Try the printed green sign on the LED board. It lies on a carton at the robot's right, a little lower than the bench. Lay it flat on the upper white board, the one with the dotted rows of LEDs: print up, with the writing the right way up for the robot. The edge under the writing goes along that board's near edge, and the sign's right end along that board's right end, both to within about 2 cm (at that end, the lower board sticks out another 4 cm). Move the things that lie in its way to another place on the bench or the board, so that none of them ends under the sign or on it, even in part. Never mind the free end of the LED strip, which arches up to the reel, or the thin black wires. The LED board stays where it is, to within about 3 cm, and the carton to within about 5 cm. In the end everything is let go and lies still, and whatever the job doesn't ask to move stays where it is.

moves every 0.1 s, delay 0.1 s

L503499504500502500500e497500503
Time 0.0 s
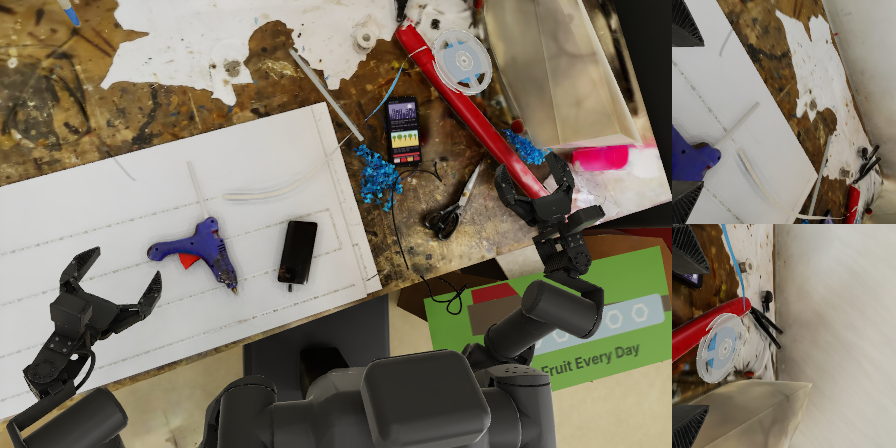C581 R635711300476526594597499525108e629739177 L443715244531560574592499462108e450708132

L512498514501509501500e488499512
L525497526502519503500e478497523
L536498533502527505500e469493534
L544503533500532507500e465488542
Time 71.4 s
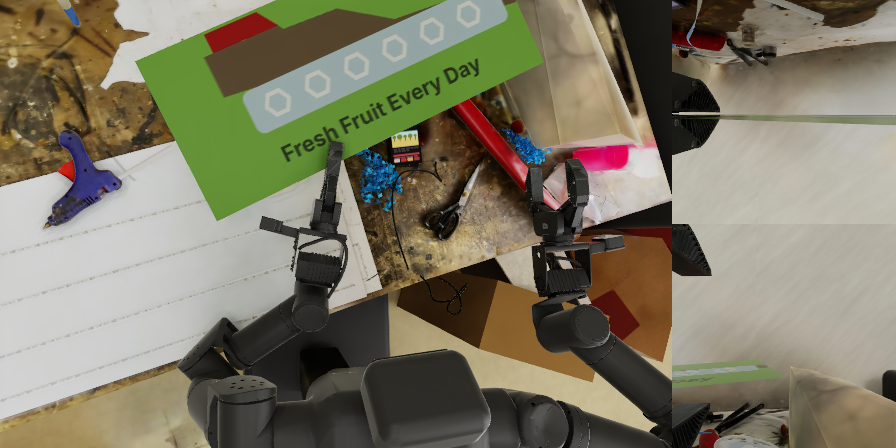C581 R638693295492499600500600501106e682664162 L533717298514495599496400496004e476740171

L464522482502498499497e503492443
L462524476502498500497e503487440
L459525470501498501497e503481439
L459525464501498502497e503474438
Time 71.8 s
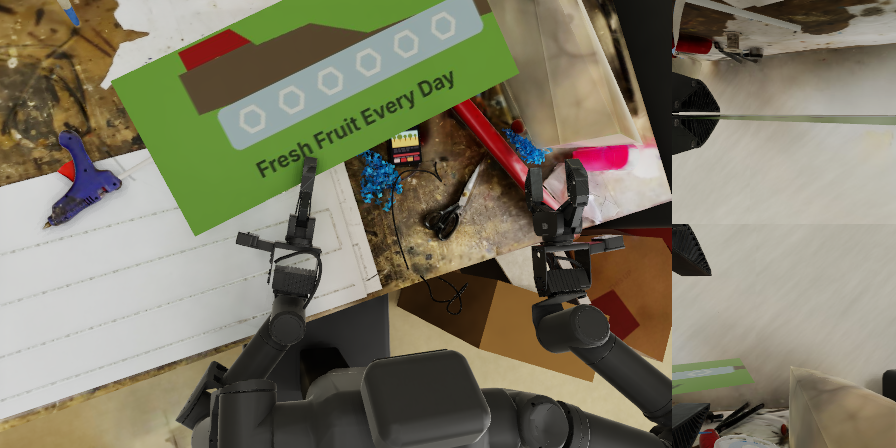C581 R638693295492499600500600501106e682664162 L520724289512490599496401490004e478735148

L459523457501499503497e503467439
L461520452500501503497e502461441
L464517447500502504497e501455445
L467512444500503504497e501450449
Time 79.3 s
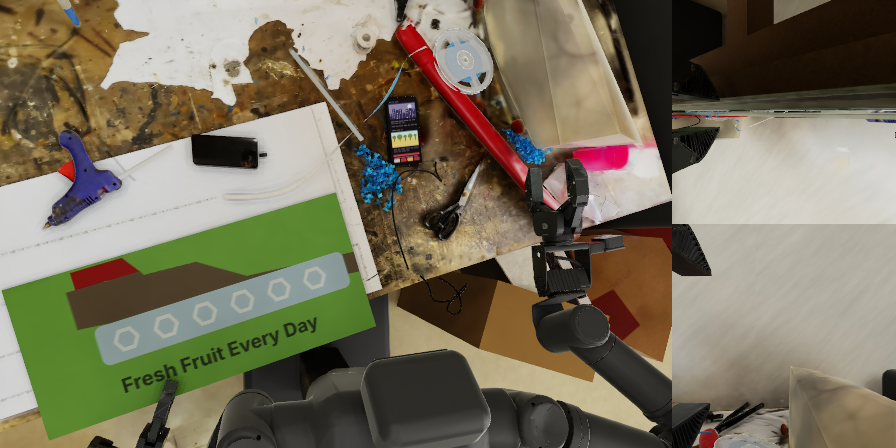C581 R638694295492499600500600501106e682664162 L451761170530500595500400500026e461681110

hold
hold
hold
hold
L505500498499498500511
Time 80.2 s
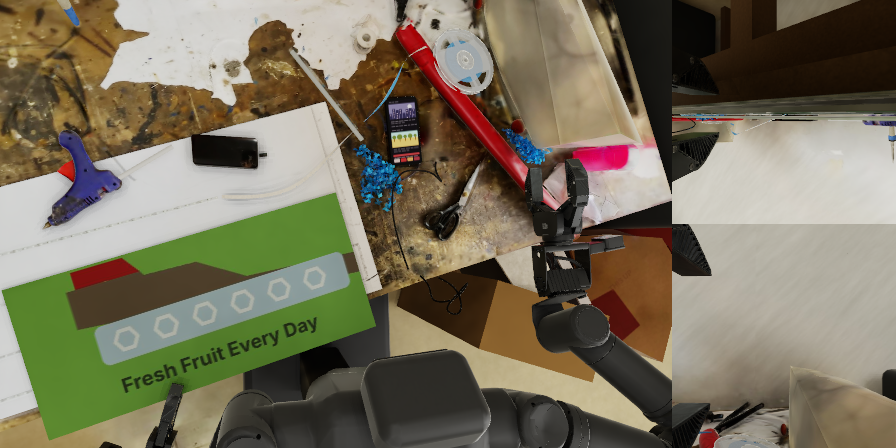C581 R638694295492499600500600501106e682664162 L456761168524501597500400501037e467679107

L515499494500495499500
L515499494500494500500
L513499496500495500500
L513499495500496499507e505494497
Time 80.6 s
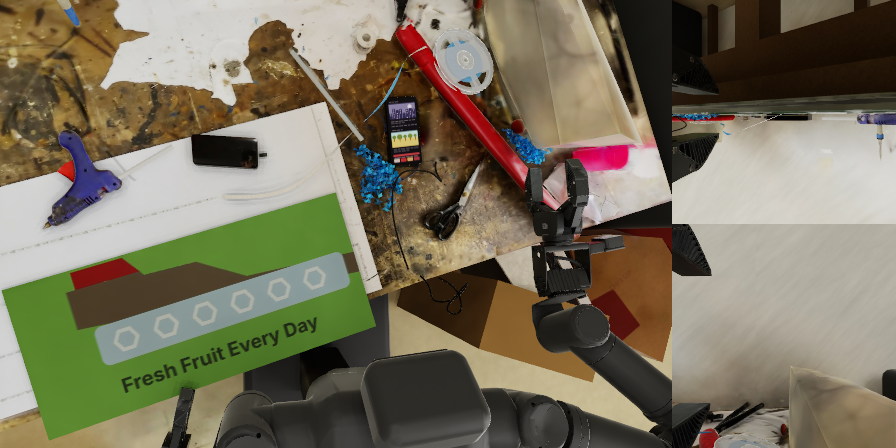C581 R638694295492499600500600501106e682664162 L461761166517501599501400501037e473678105

L513499495500496499507e503494498
L516499494500495498506
L516499494500495499500
L516499494500495499500
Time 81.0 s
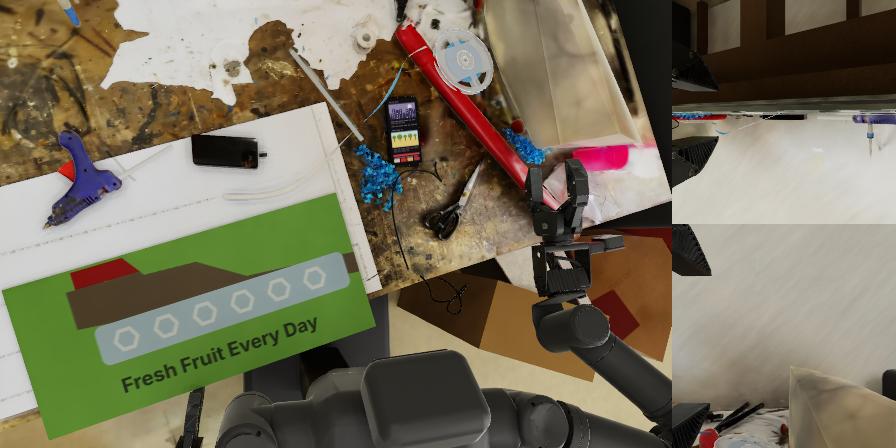C581 R638694295492499600500600501106e682664162 L466760164510501599500400501044e476676103

L515499494500495499500e503494499
L515499494500495499500e499494500
L515499495500496499500
L508499498501498522516
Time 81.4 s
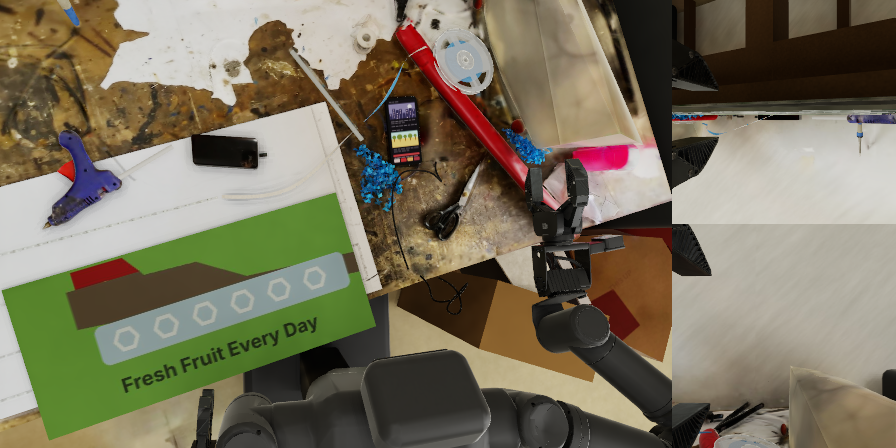C581 R638694295492499600500600501106e682664162 L471760162503501600500400501044e481675102

L503499500502500544516e531507495
L499498501503499551522e532515498
L502500501502500551515
L502501500502499551519
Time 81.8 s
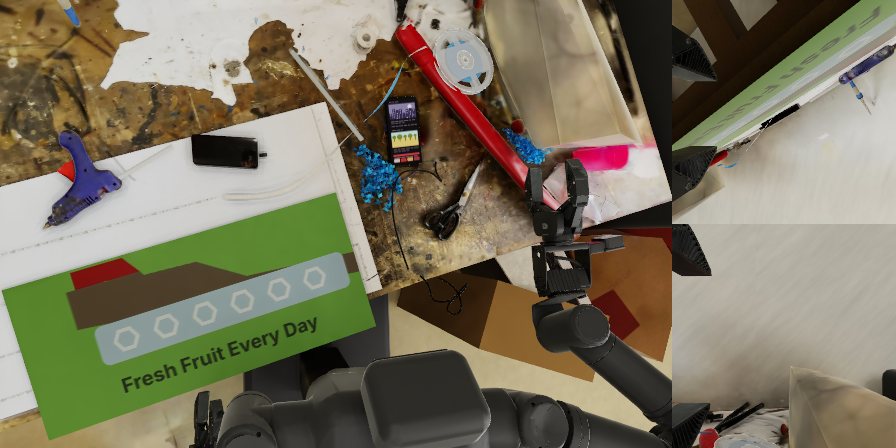C581 R638694295492499600500600501106e682664162 L472760161504501600566425498067e491681102

L498501501503499552514
L502503501502500552519
L503503502502500552514
L507504506496496528509
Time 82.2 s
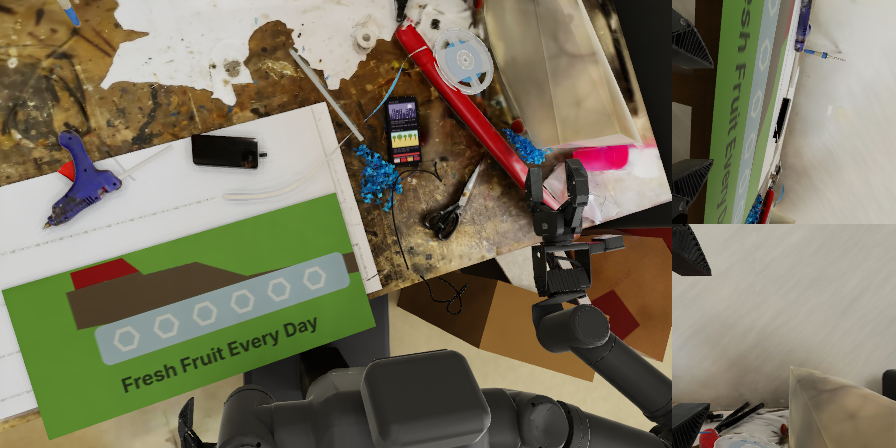C581 R638694295492499600500600501106e682664162 L471759161502501600600494498087e497691104

L510504511492490505500
L511501504492492498500
L510501504491491498500
L510500507490489498500
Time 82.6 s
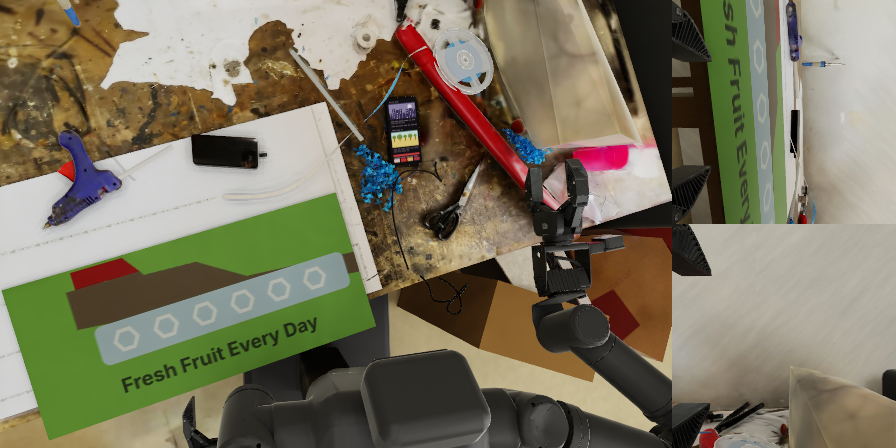C581 R638694295492499600500600501106e682664162 L474760165489511599599499511090e497690104

L509500505492491498500
L509499505491491499500
L510499508490489499500
L508498506493492498500
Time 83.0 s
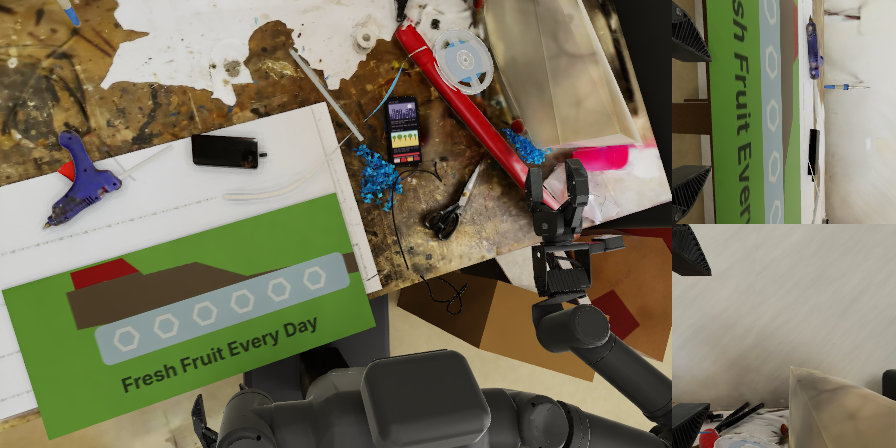C581 R638694295492499600500600501106e682664162 L477761168474524593596501527090e497680101

L503497508498497498500
L498499512
L497499515e479499500
L495499514e475499501
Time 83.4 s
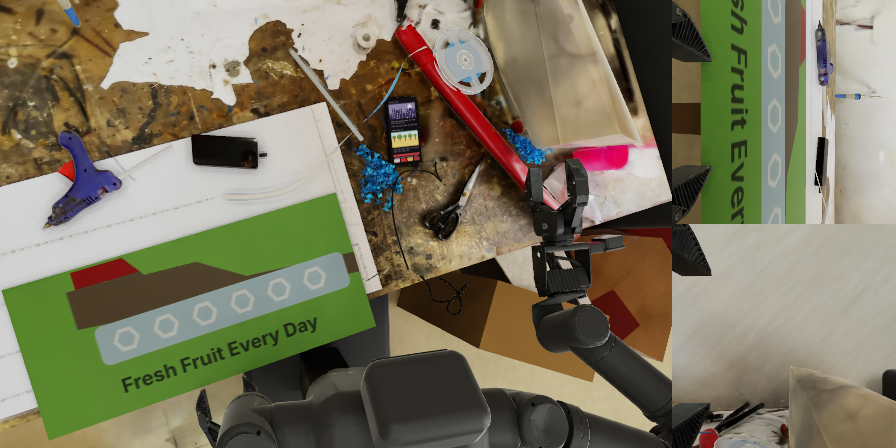C581 R638694295492499600500600501106e682664162 L476761172471527592595500530090e496675101

L499500515
L499500515
L498499514e481500502
L498499511e477501503
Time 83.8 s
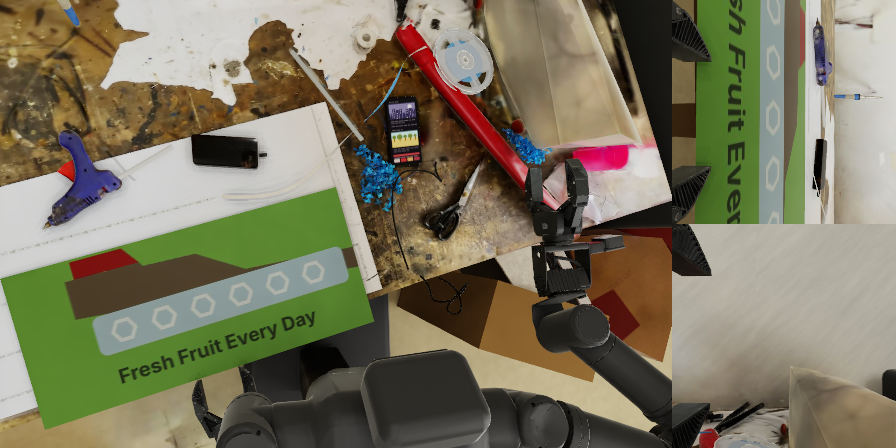C581 R638694295492499600500600501106e682664162 L475761178471527592595500530091e489675101

L500500511
L500500511
L499499511e482502504
L498500509e479502505
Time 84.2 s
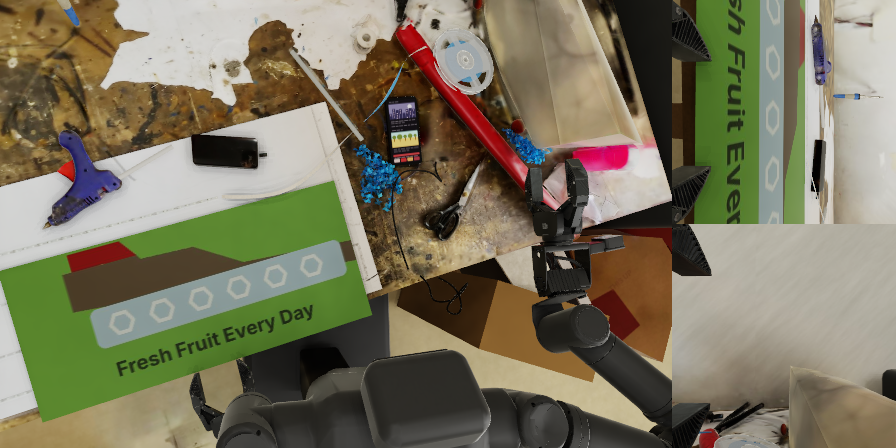C581 R638694295492499600500600501106e682664162 L473761181471527592595500530091e483675102

L500500509
L501500508
L500500507
L499500506e486502504
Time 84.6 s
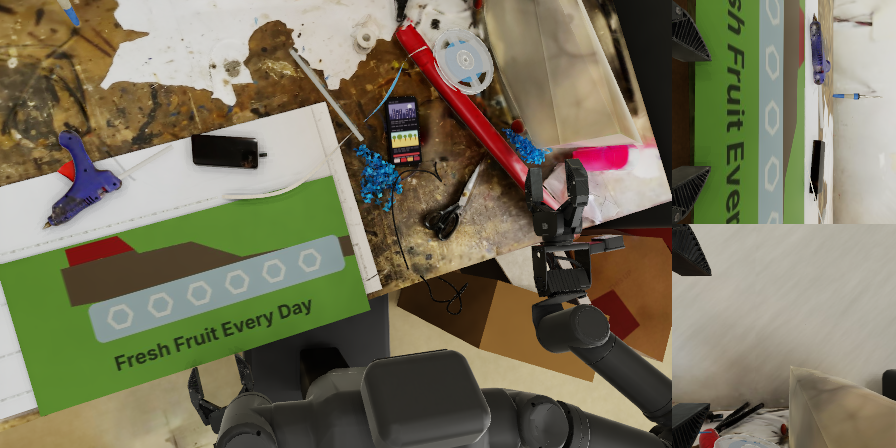C581 R638694295492499600500600501106e682664162 L473761184472527592596500529091e478676103

L499500506e484503505
L501500506
L501500505
L501500505
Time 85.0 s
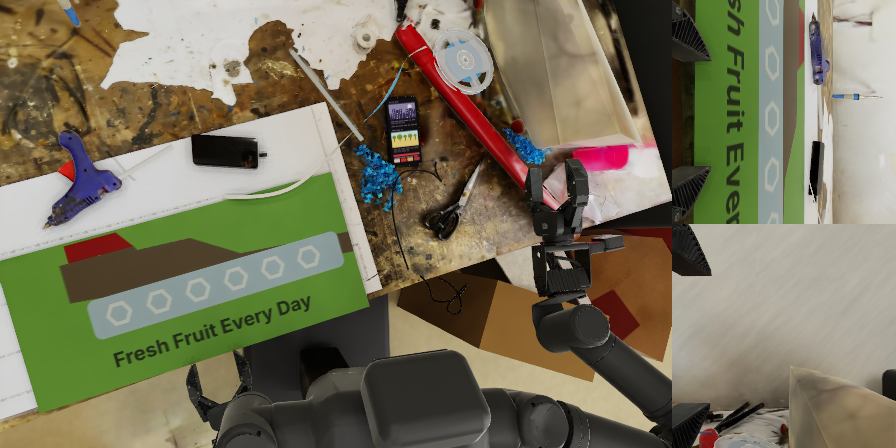C581 R638694295492499600500600501106e682664162 L472761186472527592596500529091e474676104

L501500505
L500500504e491502503
L500500504e490502504
L500500504
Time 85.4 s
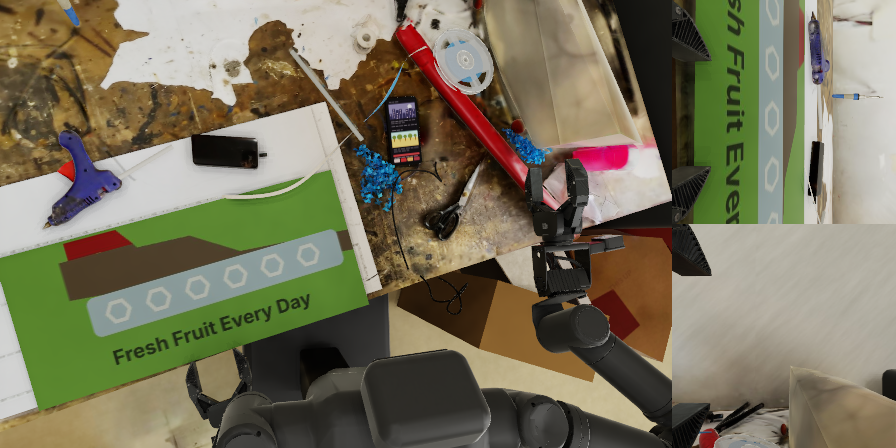C581 R638694295492499600500600501106e682664162 L472761187472526592596500529091e473677105

L501500504
L501500504
L500500504
L500501504
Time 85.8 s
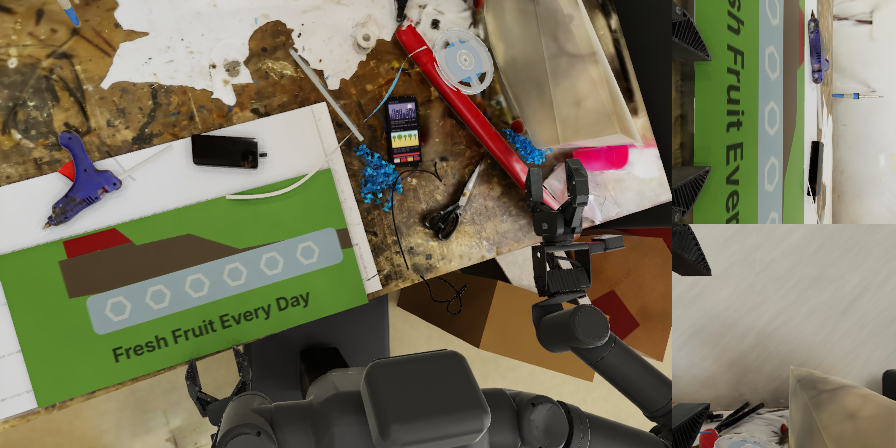C581 R638694295492499600500600501106e682664162 L472761189472527592596500529091e471677105

L500501504
L500500504
L500500503
hold
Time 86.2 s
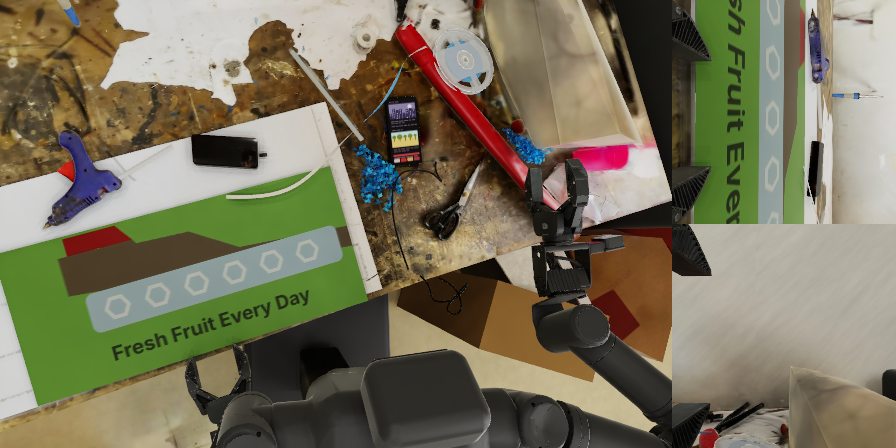C581 R638694295492499600500600501106e682664162 L471761190472527592596500529091e471676105

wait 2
L504490488
L509480474
L510467465499499500509
L509458465499499501509
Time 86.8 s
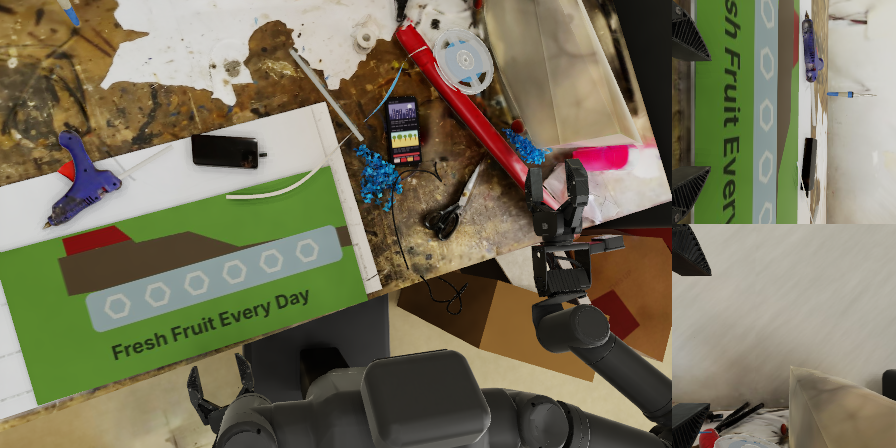C581 R638694295492499600500600501106e682664162 L474755184472526593596499529092e473672104

L504472479499499500508
L500492492
hold
hold
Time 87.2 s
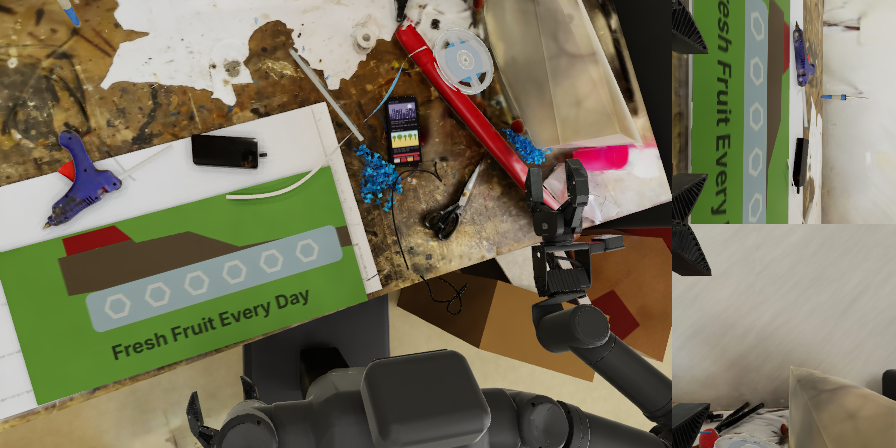C581 R638694295492499600500600501106e682664162 L476746177472526592596499530100e476662103

hold
hold
hold
hold
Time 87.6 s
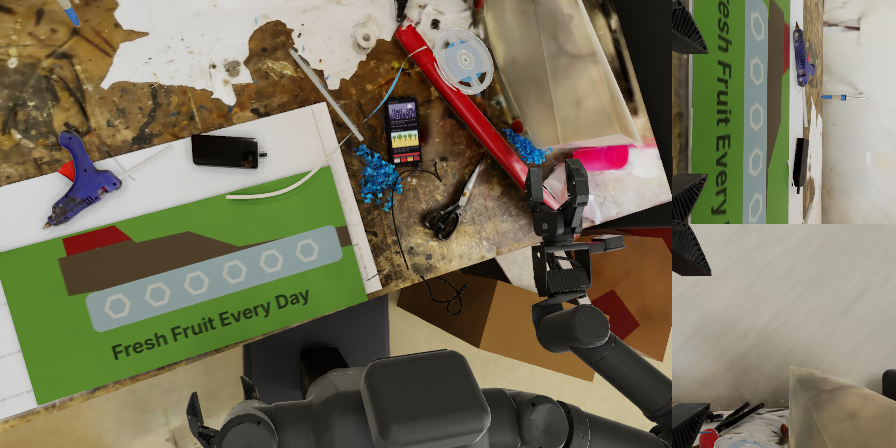C581 R638694295492499600500600501106e682664162 L476746177471526592595499530100e476662103

hold
hold
hold
hold
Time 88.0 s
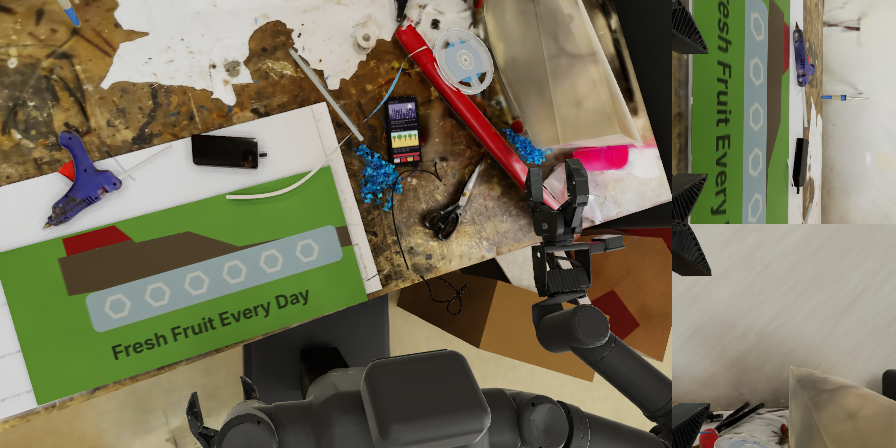C581 R638694295492499600500600501106e682664162 L476746177471526592595499530100e476662103

hold
hold
hold
hold
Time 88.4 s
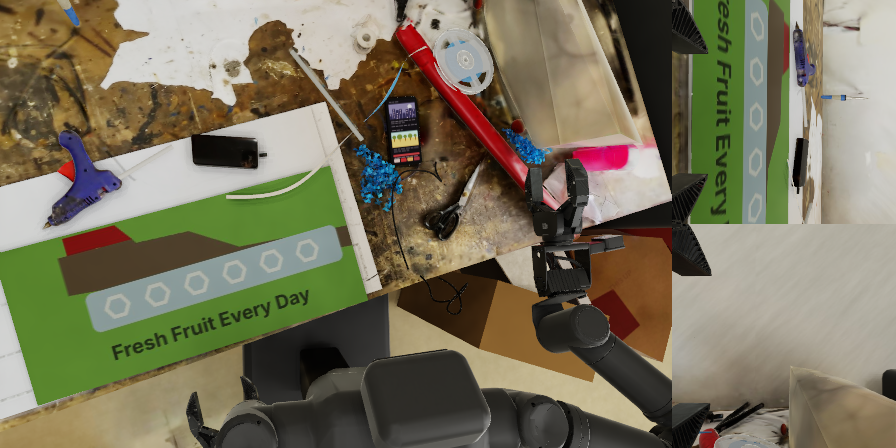C581 R638694295492499600500600501106e682664162 L476746177471526592595499530100e476662103

done
